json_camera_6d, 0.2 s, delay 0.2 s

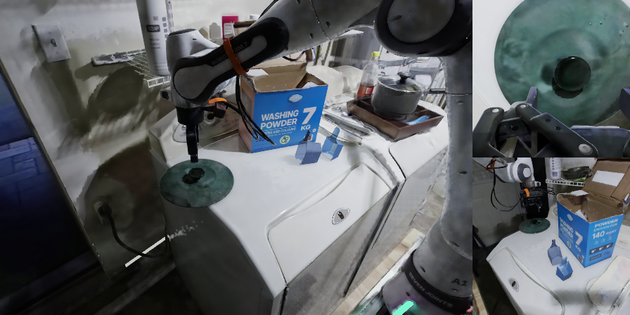R -128 -12 798, 0 82 57, 12 57 -81, 86. Camera 558, 1 -82 -57
{"arm": {"position": [-0.128, -0.012, 0.798], "rotation": [0.992, -0.069, 0.103, 0.124, 0.569, -0.813], "gripper": 0.086}}

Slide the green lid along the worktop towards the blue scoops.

{"arm": {"position": [-0.130, 0.041, 0.831], "rotation": [0.991, -0.075, 0.110, 0.133, 0.568, -0.812], "gripper": 0.076}}
